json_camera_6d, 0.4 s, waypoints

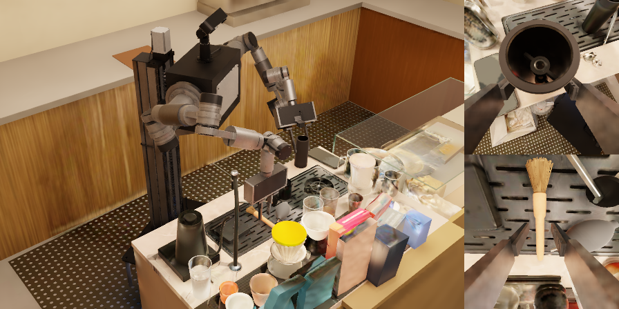R 112 206 1857, 0 82 57, 76 -37 54, 33. L 275 -25 2117, 21 98 0, -94 20 -28, 52. Base. Camera 1252, 0 -83 -56
{"right": {"position": [0.112, 0.206, 1.857], "rotation": [-0.653, -0.433, 0.622, 0.757, -0.370, 0.538], "gripper": 0.033}, "left": {"position": [0.275, -0.025, 2.117], "rotation": [0.274, -0.062, -0.960, -0.939, 0.196, -0.281], "gripper": 0.052}, "base": [0.000, 0.000, 0.000]}

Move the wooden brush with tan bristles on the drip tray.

{"right": {"position": [0.110, 0.221, 1.868], "rotation": [-0.656, -0.431, 0.619, 0.755, -0.372, 0.541], "gripper": 0.032}, "left": {"position": [0.274, -0.025, 2.118], "rotation": [0.272, -0.062, -0.960, -0.940, 0.194, -0.279], "gripper": 0.011}, "base": [0.000, 0.000, 0.001]}
